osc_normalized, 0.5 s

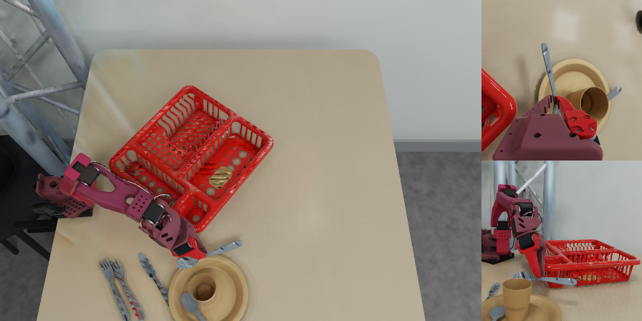R 281 -178 72, 50 -32 -81, 5 -92 39, 4. Camera 352 -380 912, 2 44 -90, 100 -6 -1

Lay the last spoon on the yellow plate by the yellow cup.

[-0.035, -0.061, -0.090, -0.028, -0.045, -0.057, 1.00]
